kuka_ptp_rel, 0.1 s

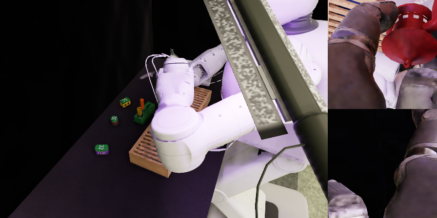R joints 60 -43 0 85 -5 -32 23, 539 -99 142, 49 87 5, -72 38 58, 94, tips -64 -41 199, -64 -156 198, -26 -77 96, -5 -81 91, 14 -87 80. L joints 87 -49 -3 119 -98 27 -22, 376 31 187, 0 -7 -100, 87 -49 3, 35, tips -44 74 197, -44 119 197, -22 72 103, -2 75 100, 16 82 88. Camera 82 756 804, 30 -69 -66, -91 -40 1

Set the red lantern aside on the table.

L: PTP_REL {A1 -4.02, A2 -1.21, A3 4.88, A4 -3.04, A5 -1.10, A6 0.83, A7 0.81}
L: GRIP(13.5)
